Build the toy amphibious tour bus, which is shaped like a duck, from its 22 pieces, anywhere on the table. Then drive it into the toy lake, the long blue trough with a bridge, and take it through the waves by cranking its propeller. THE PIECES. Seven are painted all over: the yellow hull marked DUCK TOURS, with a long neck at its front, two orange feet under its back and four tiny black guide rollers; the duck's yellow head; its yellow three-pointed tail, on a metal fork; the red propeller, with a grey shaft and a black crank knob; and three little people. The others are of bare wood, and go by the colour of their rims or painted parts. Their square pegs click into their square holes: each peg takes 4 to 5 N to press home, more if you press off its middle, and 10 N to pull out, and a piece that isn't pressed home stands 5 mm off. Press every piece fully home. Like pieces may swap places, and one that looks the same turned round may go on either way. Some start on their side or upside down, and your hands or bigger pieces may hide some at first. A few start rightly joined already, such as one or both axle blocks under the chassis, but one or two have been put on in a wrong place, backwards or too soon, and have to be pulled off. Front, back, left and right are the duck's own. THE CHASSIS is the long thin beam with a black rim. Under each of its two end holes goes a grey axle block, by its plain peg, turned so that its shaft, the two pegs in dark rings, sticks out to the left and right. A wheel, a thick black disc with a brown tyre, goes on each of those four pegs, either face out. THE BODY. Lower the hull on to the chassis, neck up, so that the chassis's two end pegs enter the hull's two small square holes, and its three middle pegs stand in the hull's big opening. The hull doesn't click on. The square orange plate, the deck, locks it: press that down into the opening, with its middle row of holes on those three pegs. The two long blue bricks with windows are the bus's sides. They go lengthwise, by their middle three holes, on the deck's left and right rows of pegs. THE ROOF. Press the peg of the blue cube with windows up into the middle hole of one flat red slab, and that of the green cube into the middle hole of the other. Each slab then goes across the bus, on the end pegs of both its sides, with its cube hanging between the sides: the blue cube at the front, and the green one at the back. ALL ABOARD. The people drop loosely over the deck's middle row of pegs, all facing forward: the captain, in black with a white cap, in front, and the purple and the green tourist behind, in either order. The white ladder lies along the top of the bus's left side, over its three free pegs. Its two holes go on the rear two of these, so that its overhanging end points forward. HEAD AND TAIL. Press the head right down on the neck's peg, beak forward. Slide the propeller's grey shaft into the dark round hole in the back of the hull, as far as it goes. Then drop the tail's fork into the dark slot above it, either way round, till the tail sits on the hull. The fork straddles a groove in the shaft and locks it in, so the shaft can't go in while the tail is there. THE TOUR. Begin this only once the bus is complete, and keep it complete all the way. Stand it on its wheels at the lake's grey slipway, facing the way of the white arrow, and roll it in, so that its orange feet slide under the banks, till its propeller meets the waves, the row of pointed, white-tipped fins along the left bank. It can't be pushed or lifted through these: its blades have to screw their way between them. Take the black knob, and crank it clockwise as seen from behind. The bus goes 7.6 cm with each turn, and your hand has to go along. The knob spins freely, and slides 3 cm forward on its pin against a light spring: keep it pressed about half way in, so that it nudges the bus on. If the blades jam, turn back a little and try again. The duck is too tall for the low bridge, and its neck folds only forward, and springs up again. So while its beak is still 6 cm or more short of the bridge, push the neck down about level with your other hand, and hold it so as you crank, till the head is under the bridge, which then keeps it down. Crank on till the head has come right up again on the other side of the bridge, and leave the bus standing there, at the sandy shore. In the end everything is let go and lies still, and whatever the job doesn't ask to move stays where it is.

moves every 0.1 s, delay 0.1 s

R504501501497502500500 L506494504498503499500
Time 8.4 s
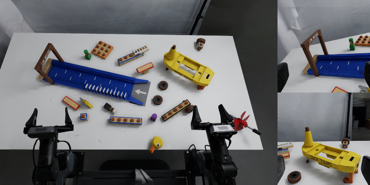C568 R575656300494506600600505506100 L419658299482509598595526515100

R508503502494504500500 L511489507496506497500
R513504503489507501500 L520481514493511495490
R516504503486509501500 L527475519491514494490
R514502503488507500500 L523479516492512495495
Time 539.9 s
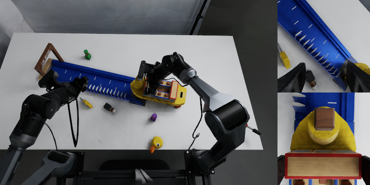C568 R515679338468594507522500598094 L447652322515577562574450544053

R522546479487496487490
R522546479486496487490
R521545479486496487490
R521545479487496487490
R521545479487496487490
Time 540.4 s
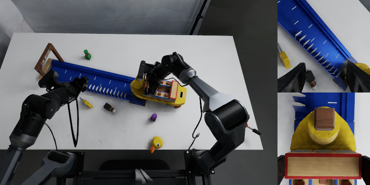C568 R515679338468595507521500598094 L447652322515577562574450544053

R520542480488497488490
R518538482489497489490
R517535483490497490490
R516533485491497491490
R514530486491498492490
R513529488492498492490
R511527489493498493490
R510524490493499494490
R509522491494499495490
R509521491494499495490
R509522491494499495490
R509522490494499495490
R509522490494499495490
R509522490494499495490
R509522491494499494490
R509522491494499494490
R509522490494499495490
R509522491494499495490
R506516493495499496490
R503509495497500498490
R502505497498500499490
R501501499500500500490
R501501498500500500514
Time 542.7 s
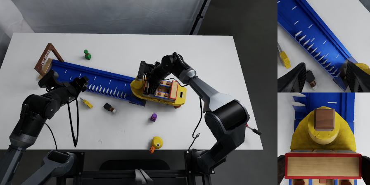C568 R515679338468594507521500598094 L447652322515577562574450544053

R501502498499500500506
R502502498499500499505
hold
hold
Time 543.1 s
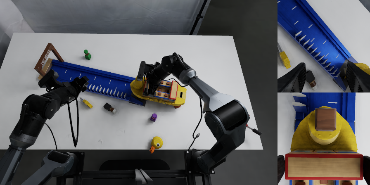C568 R515680338468594507522500598099 L447652322515577562574450544053

hold
R504494499
R506488499
R509479498
R512470498
R516466505502501500500
R518466511504503501500
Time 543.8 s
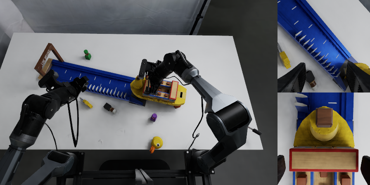C568 R517675338467594506522501598099 L447652322515577562574450544053

R521471522506505502487
R523476530507506502487
R522481531507506502493
R524486532507505501487
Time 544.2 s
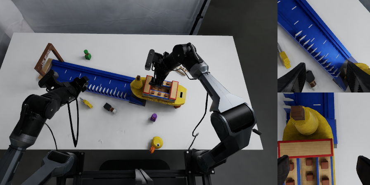C568 R523666345465593514528496596087 L447652322515577562574450544053

R526492532506505501488
R527493534507506501494
R529497534506507501487
R531499534506507501488
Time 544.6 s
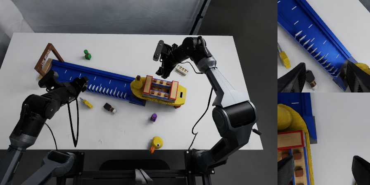C568 R531664355466591522535491593072 L447652322515577562574450544053

R531502532505507501494
R533507528504507500491
R534511525502507500492
R534513523501506500500
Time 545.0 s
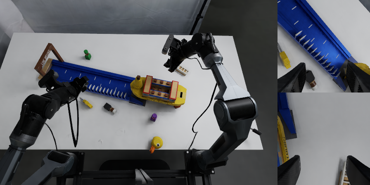C568 R542667364468590528543488589057 L447652322515577562574450544053

R534518519500506499500
R533521516499506499500
R533523513498506499500
R533526509497506500500
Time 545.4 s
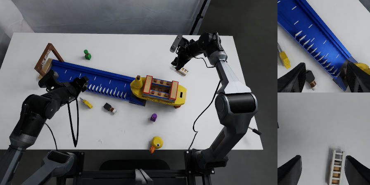C568 R553673370470591528550490586056 L447652322515577562574450544053

R532528506496506500500
R530529503496505500500
R520520502497503500500
R517518500498502500500
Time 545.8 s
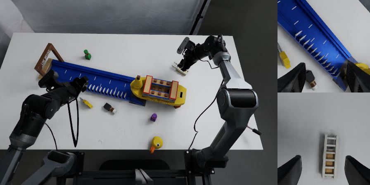C568 R563683372473593525556494583056 L447652322515577562574450544053

R515516499498502500500
R515516499498502500500
R514515499498502500500
R512512499498502500500
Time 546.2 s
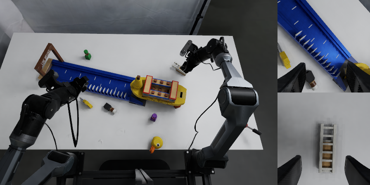C568 R567688371473594523558496581056 L447652322515577562574450544053

R508508500
R506506500
R506506499499501500500
R507507499
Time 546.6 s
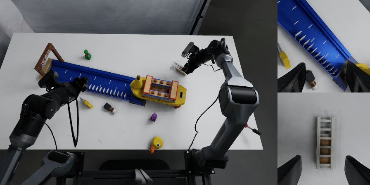C568 R570691371474594522560498580056 L447652322515577562574450544053

R507507499499501500500
R507508499
R506506499499501500500
R504503500
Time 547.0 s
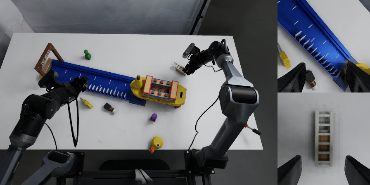C568 R572693370474594521561499579056 L447652322515577562574450544053

R502501500
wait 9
R498504501
R496509502
R493516504
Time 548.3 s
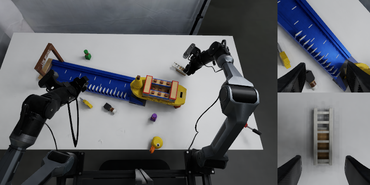C568 R573694370474594520561500579056 L447652322515577562574450544053

R492522506
R491524506
R490523505
R491518503
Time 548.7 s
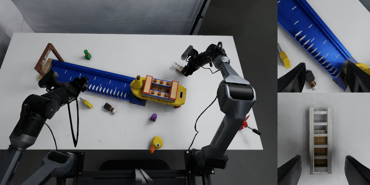C568 R572701372475595520562500578056 L447652322515577562574450544053

R492514503
R493510502
R494507501
R495504501
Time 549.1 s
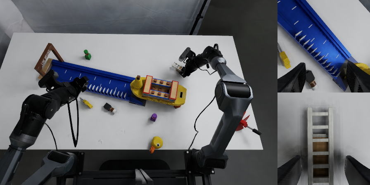C568 R571705373475595520562500578056 L447652322515577562574450544053

R495503500
R495502500
R496501500
R496502500
R496502500
R496501500501498500460
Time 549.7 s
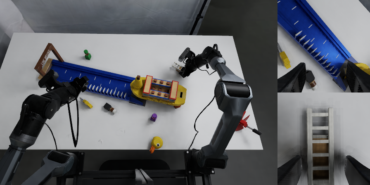C568 R570705373475595520562500578056 L447652322515577562574450544053

R496501500501498500460
R496501500500498500460
R496501499500499500470
R496501499500499500470
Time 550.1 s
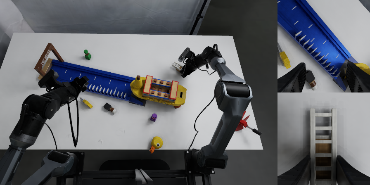C568 R570705373474594521562500579031 L447652322515577562574450544053

R496501499500499500470
R497496499
R497491499
R496482499
R497473500
R497472500
R498476499
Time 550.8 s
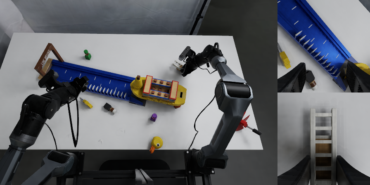C568 R570702374474594521562500579031 L447652322515577562574450544053

R498485498
R498491498
R498493499
R498493499
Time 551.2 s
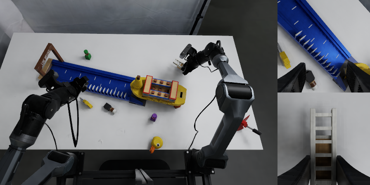C568 R570699373474594521562500579031 L447652322515577562574450544053

R498493499
R498493499
R498493499
R498493499
R498493499
R498493499
R498494500
R498495500
R498495500
R498496499
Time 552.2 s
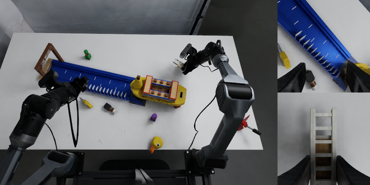C568 R570698373474594521562500579030 L447652322515577562574450544053

R498496499
R498496499
R498496499
R498496499
R498497499
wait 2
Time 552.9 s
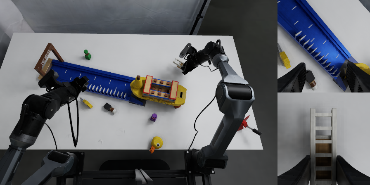C568 R569697373474594521561499579030 L447652322515577562574450544053

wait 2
R495491500502498500490
R489481499504497500490
R479465497506494500490
R472455494508493500490
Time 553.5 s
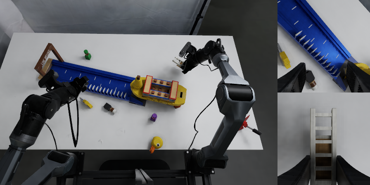C568 R567693373474594523560497580030 L447652322515577562574450544053

R466449487509491500490
R463447482509490500490
R462452473507490501490
R461457466505489501490
